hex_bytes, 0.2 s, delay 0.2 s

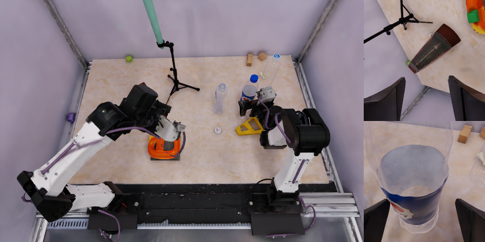R 277 881 606, -25 9 96, 97 0 26, 88. L -125 680 427, 35 78 52, -37 62 -69, 58. Camera 966, -3 87 49, 100 3 0

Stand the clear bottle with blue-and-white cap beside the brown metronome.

8038028048008008000BC81A7FF7C97B181B8E556B
